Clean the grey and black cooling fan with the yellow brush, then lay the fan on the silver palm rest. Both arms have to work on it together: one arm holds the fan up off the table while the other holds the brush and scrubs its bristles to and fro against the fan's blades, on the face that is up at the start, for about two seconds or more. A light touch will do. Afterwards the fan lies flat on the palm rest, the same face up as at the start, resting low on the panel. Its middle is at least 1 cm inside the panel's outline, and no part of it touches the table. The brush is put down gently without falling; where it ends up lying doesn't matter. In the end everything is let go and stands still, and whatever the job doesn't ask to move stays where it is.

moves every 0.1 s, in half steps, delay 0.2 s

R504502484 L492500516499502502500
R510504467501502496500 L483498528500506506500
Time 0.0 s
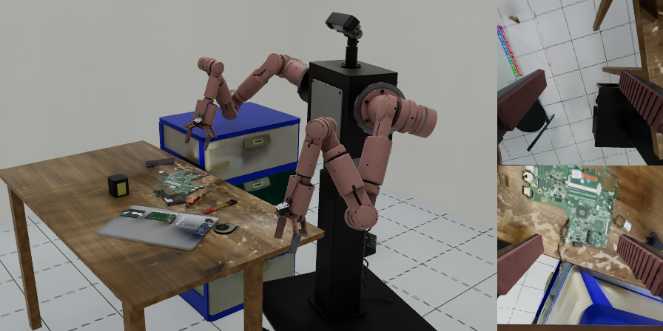C521 R444689790472595487414481548081e478660836 L523692585477597492463499593081e574665580

R521506431500506494500 L466500564500514513500e496500501
R528506400500506494500e476482425 L453504594498518516500e486502508
R532508384502506490500e479476413 L447506609498522518500
R531508379503506491500 L440506617499522521500
R536510373502506490500 L439508620499524521500
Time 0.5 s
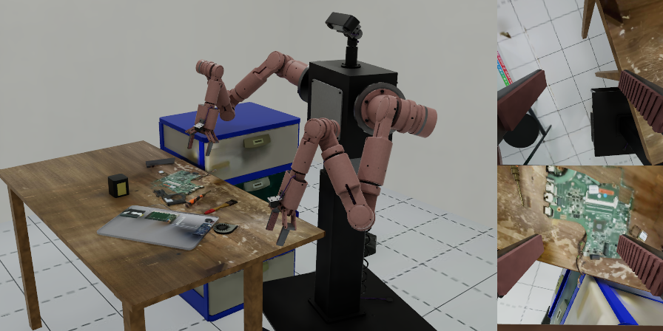C521 R448691774476597490416485552081e476658823 L514693602466594494473496596081e572666583

R537512371502508490500 L441508621498526523500
R539514371502508488500 L441510619499526525500
R540516374502508488500e523468398 L441514619497526525500
R539522376503510486500e528462401 L442518617497528526500
R539528376504510484500 L442522617498532529500
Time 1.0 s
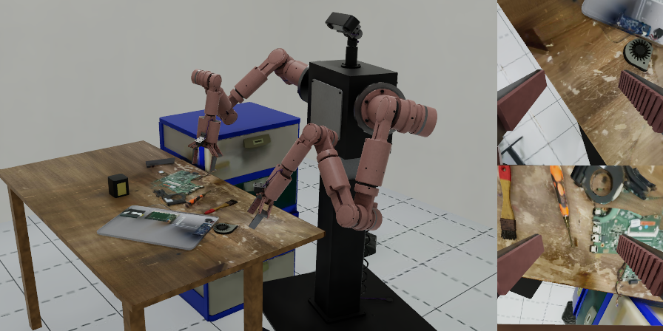C521 R456695741485599495420491559081e479653793 L497696636446584505498492600081e569672593

R537534388505512487500 L448534602497534531500e553540530
R538542401506512483500 L452540591499534532500e569544525
R527532433503508486500 L471538555500522523500
R520524463501506492500 L485528524498516516500
R512514485 L493512508497508508500
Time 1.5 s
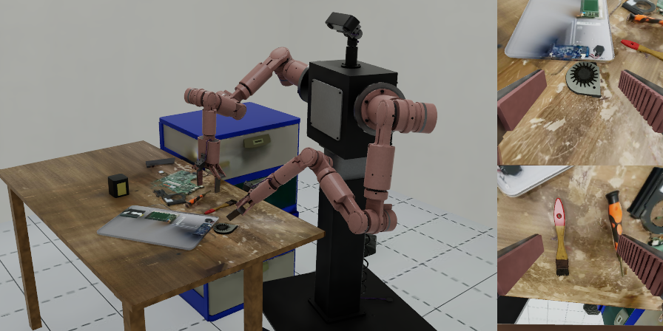C521 R463704712498600500426498568081e487642770 L483704666429565525531496595081e578679600

R508500495 L495500496e513510516
R506500496 L494496493e512508515
R505500498 L496498494
R503498497 L495496496
R503500497 L495496496
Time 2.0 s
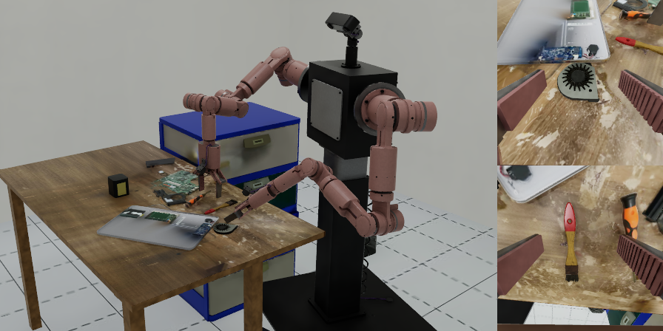C521 R464707709500600500428500569081e489639766 L482707668427562529536499593081e583681600

L497498497
hold
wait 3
R503506497500500500491 L496508499
R507512492500500500491 L490516498
R510528489501500498465 L481530499500498500500e516512525
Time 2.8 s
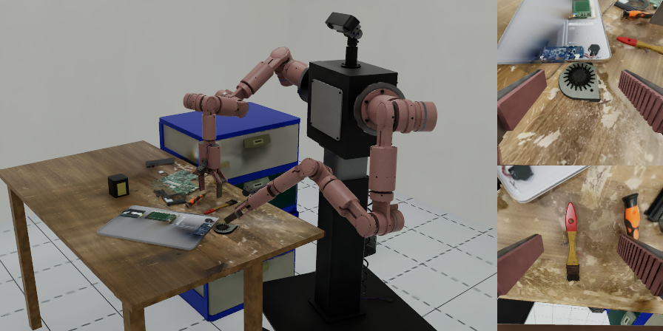C521 R465707709500600500428500569080e489639766 L482707668427562528536499593081e584681600

R514542486501500498470 L472542500500496500500e519516535
R510536491500500500481 L480538501
R505528498 L485526501
R502518501 L491514501
R500508500 L496506501e510506514
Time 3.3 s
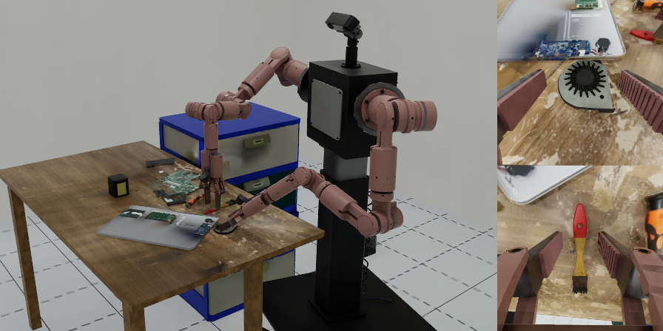C521 R467714706500600500428500569043e492640764 L477715668426562527534500594081e585683605

Le510506514
hold
hold
hold
R502504501502500501491 L501504503
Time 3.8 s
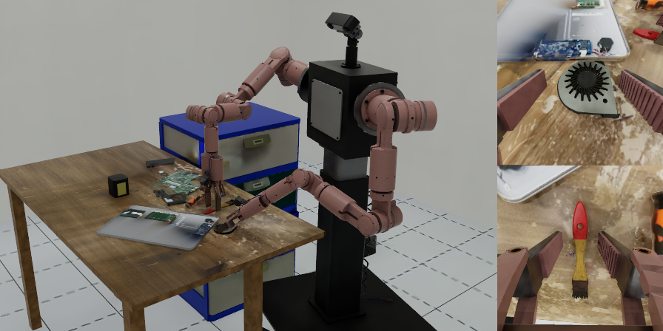C521 R467716706501600500428500570043e492641764 L475716668426562527534500594081e586683607

R502506501502498501491 L503508503
R501504498500498500468 L503508503502500501491
R500502500500500500473 L503504503502500501491e514506514
R500500500500500500476 L502504501500500500472e512506515
R500498500500500500482 L500502500500498500478
R500500500500500500482 L500498500500500500486
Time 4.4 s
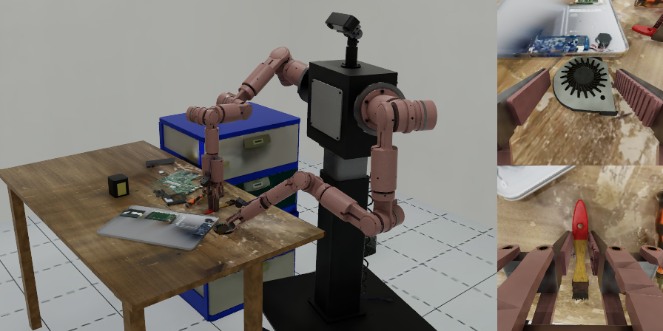C521 R468717706500600501428500569018e492641764 L476717669426561527534499594070e588684608

R500500500500500500482 L500500500500500500486
L507500498500500500486
L517500495
R500494500 L510496495
R500490500 L503494499
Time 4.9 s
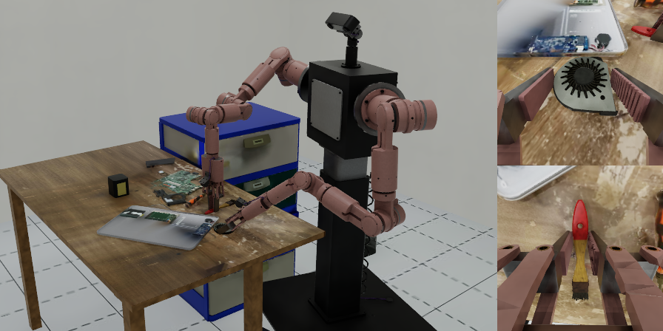C521 R468717706500600501428500569018e492640764 L477717669426561527534499594065e589684609

R490454498499506502490 L499478508500498500490e497504526
R482420498498512506490 L498462516499496497490e487502542
R454400492494536517490 L495452543498492493490
R431388490490556526490 L492446567497490490490
R421400490489570534490 L487446589500490489490
